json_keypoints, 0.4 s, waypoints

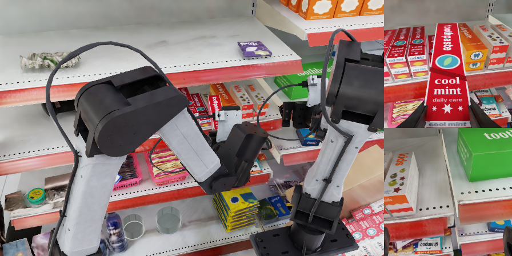R 331 -378 91, 92 -9 -39, -11 -99 -3, 98. L 276 -130 97, 96 -15 -22, -15 -99 1, 31. Camera -304 86 605, 76 -19 -63, -24 -97 0
{"right": {"points": [221.2, -367.6, 137.6, 337.8, -320.0, 92.8, 324.8, -436.9, 89.3]}, "left": {"points": [160.0, -111.7, 122.9, 271.8, -154.8, 97.1, 279.5, -104.9, 96.6]}}

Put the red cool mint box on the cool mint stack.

{"right": {"points": [227.2, -279.4, 268.2, 346.0, -237.9, 222.9, 328.0, -354.3, 222.2]}, "left": {"points": [247.8, -133.4, 93.0, 363.4, -158.0, 62.5, 364.0, -113.1, 61.8]}}
